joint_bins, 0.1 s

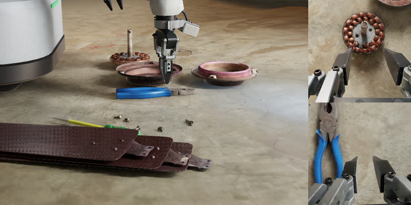R joints 16 53 -118 86 128 -15 19, 339 -280 64, 0 1 -100, 24 -97 -1, 22. L joints 10 -20 90 -128 -65 20 -32, 217 157 196, 30 -30 -90, -70 -71 0, 45. Camera 228 -1454 363, 7 95 -29, 100 -7 0

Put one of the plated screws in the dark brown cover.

125 120 129 131 126 131 129 59 128 128 128 128 128 128 128 116
